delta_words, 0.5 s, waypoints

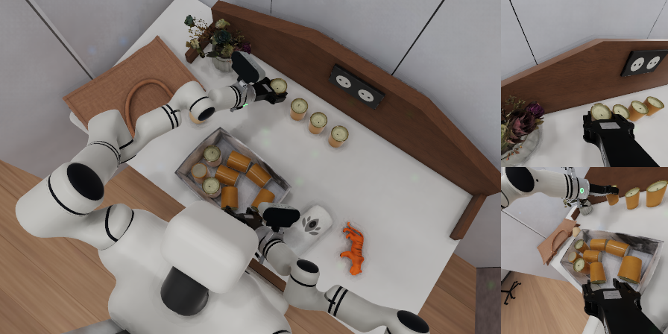R -40 1039 168, -43 72 55, 86 51 0, 61. L 72 1029 536, 61 65 45, 62 -4 -78, 51. Camera 1118, -1 96 27, 100 1 0

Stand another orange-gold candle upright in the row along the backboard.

R right 0 open 1 L down 18 tipaway 2 tipleft 1 close 14
